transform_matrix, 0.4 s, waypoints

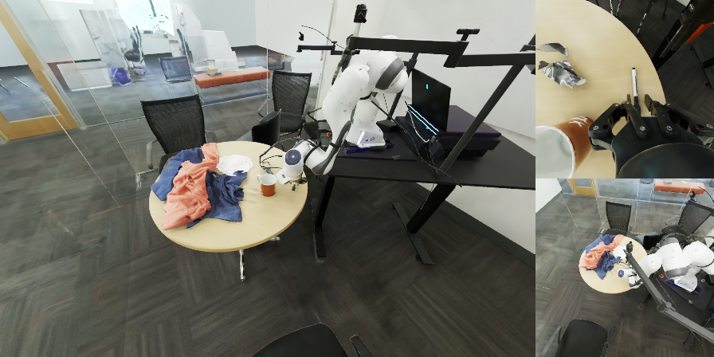R 365 236 34, -10 -51 -85, -98 21 -1, 36. Camera 454 1101 808, 6 -75 -66, -100 -8 0
matrix: -0.188 -0.977 -0.103 0.365 -0.833 0.214 -0.510 0.236 0.520 -0.011 -0.854 0.034; gripper: 0.036

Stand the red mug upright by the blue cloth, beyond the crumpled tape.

matrix: -0.262 -0.958 0.121 0.422 -0.953 0.237 -0.187 0.273 0.151 -0.164 -0.975 0.144
